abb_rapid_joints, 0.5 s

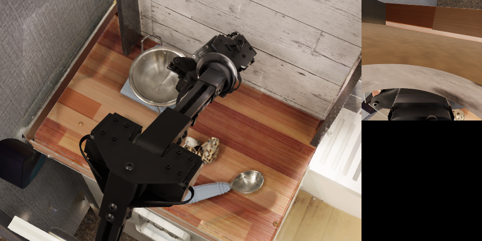R joints -1 31 2 31 63 -26, 375 54 42, -6 41 -91, 15 -90 -42, 8. Camera 26 -118 864, 33 18 -93, 47 -88 0
MoveAbsJ [-0.5,31.1,2.4,30.6,63.4,-25.9], vmax, fine, tool0;
g_MoveTo 8.0;

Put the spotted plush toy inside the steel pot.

MoveAbsJ [-0.8,31.6,3.5,31.4,61.7,-26.7], vmax, fine, tool0;
g_MoveTo 32.8;
